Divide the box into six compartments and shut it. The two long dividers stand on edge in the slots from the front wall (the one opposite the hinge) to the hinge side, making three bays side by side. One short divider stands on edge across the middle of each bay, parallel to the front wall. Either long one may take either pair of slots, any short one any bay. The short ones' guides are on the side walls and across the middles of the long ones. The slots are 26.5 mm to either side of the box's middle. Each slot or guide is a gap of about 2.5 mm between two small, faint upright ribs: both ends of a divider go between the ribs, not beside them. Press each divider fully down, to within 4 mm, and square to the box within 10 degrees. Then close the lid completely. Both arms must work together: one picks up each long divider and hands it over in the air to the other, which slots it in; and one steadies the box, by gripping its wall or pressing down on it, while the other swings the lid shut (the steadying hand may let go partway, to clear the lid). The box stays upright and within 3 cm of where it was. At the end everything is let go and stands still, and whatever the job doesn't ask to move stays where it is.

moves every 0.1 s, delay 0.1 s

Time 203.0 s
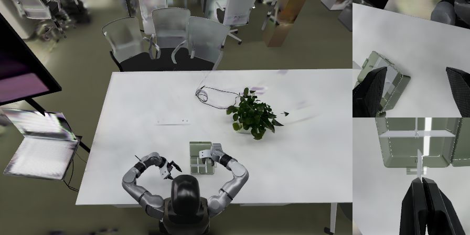C556 R556768345504600498504502600001e574706310 L501760319572558462430554452064e440726306

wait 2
R499507499500499501500
R498512498499498502500
R497510499
R496508500
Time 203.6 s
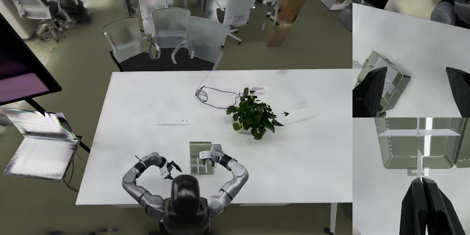C556 R557771344504600497503503600001e574708310 L501760319572558462430554452064e440726306

R497507501
R497508500
R497506500
R496503500
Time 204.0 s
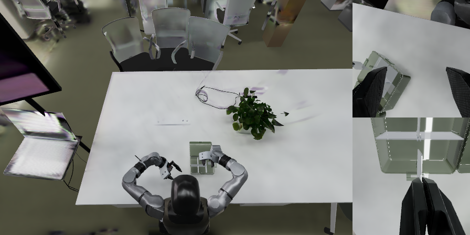C556 R557774345504600498503502600001e574709311 L501760319572558462430554452064e440726306

R495500500501500501500
R494499500
R493499499501500501500
R493499500
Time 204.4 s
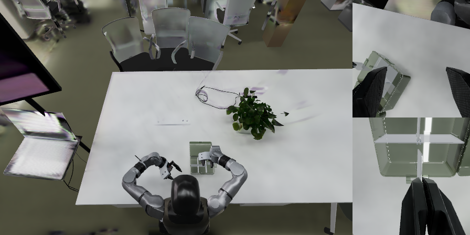C556 R555775345504600499503501600001e574709311 L501760319572558462430554452064e440726306

R493498500502499501500
R494498500
R495498499502500502500
R497498500
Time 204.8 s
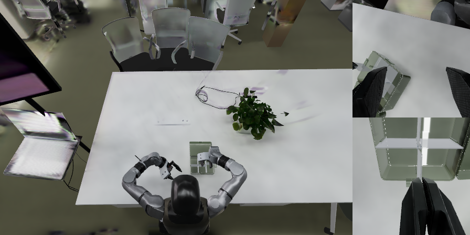C556 R554775345504600500502500600001e573709311 L501760319572558462430554452064e440726306

R497498500
R498499500
R498499500
hold
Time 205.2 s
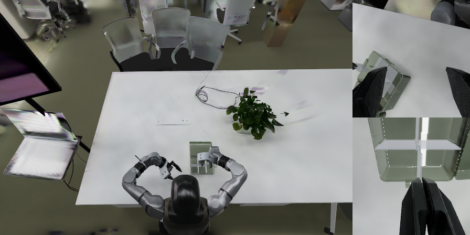C556 R554774345503600501503499600001e574709311 L501760319572558462430554452065e440726306

hold
hold
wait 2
R501492500
R501484500
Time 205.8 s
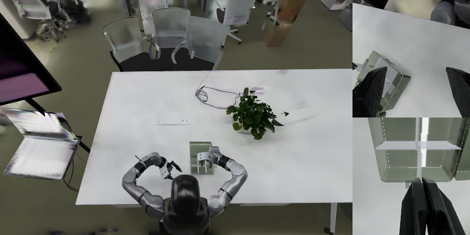C556 R554774345502600501503499600001e574709311 L501760319572558462430554452065e440726306

R500486500
R500494500
hold
hold
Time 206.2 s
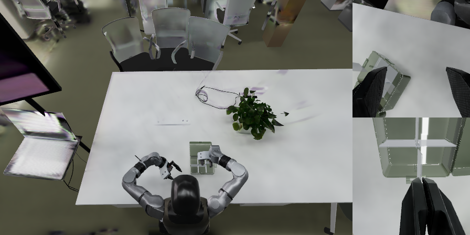C556 R553771345501600501503499600001e574707310 L501760319572558462430554452065e440726306

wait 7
R503496499499500498500
R506493499497499497500
R506498499498499498500
R505505499
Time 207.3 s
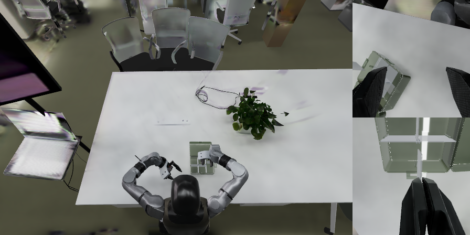C556 R555769345505600500503500600001e574706310 L501760319572558462430554452065e440726306

R501505499
R501506499
R500507499
R499509499
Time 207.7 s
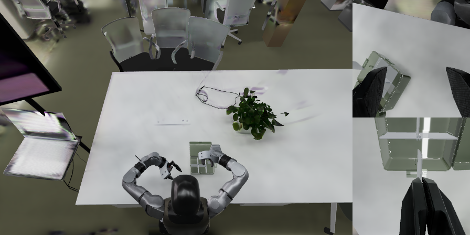C556 R556770345504600499502500600001e574707310 L501760319572558462430554452065e440726306

R499509499500500500500
R499509499
R498506498501500500500
R498504497
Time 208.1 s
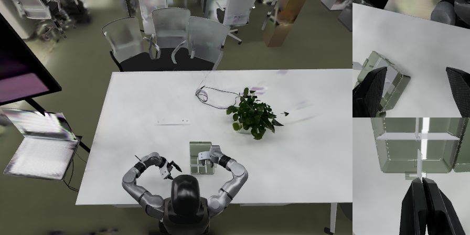C556 R556772345505600501502499600001e574708310 L501760319571558462430554452065e440726306

R498503497
R499502498
R499502498
R499502498
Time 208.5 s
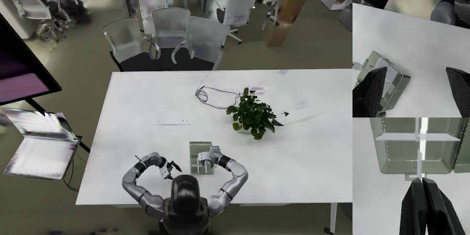C556 R556773345505600502502498600001e574708310 L501760319571558462430554452065e440726306

R498502498
hold
hold
hold
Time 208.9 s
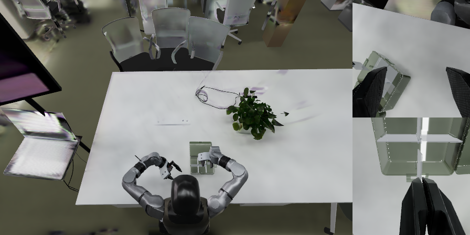C556 R555773344505600501502499600001e574708311 L501760319571558462430554452065e440726306

hold
R499500501498500500500
R498500502497500500500
R498500502
R498500501
